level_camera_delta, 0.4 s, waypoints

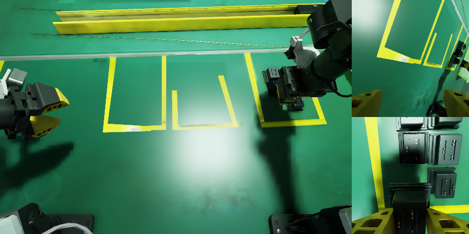R 299 475 272, 2 99 16, 100 -3 4, 27. L -258 413 189, 63 69 36, 59 -72 36, 60. Camera 563, 0 92 39, 100 0 0

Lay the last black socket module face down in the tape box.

R500535497493498502473 L500500500500500500501
